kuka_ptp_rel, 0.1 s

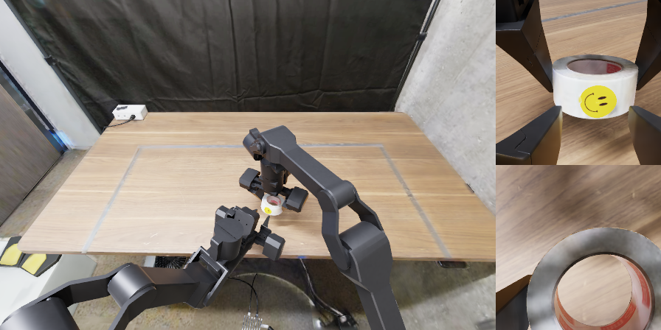R joints 28 137 129 -82 4 59, 415 -44 85, 3 -7 -100, -52 -86 4, 61. L joints -38 100 32 51 -7 -2, 359 -8 104, 82 -50 -29, -52 -85 1, 35. Camera 37 16 641, 69 2 -72, 1 -100 -2

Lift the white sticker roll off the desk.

R: PTP_REL {A1 0.07, A2 -0.23, A3 -0.17, A4 0.06, A5 -0.06, A6 0.15}
R: GRIP(50.2)
L: PTP_REL {A1 0.06, A2 -0.03, A3 0.03, A4 -0.31, A5 0.20, A6 0.25}
L: GRIP(36.4)
